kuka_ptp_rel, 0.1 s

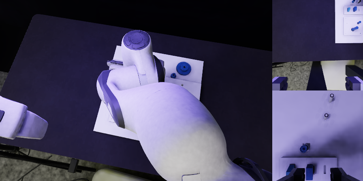R joints 23 41 1 -101 -3 144 69, 605 14 69, 2 -1 -100, 3 -100 1, 34. L joints 0 -38 0 -159 0 120 45, 326 253 314, -1 -1 -100, 1 -100 1, 78. Camera 305 -50 807, 33 7 -94, 22 -98 0

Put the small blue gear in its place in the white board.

R: PTP_REL {A1 -0.69, A2 0.25, A3 -0.05, A4 0.33, A5 -0.03, A6 -0.10, A7 -0.55}
R: GRIP(34.2)
L: GRIP(78.0)
